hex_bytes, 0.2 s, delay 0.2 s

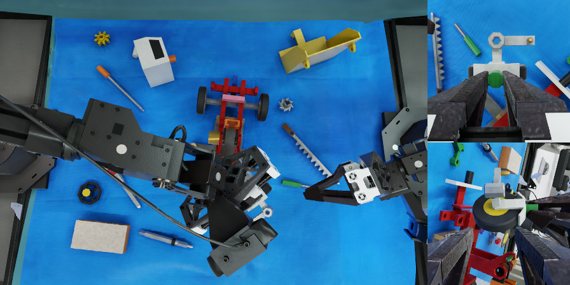R 177 508 28, -85 42 -30, -38 -90 -19, 36. L 68 493 14, 57 80 -19, -73 38 -56, 12. Camera 657, 1 97 23, 100 -1 0

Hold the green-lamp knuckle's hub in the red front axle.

7F07DF8228A37EE8ED6AA7D493F7607DC808764FFF
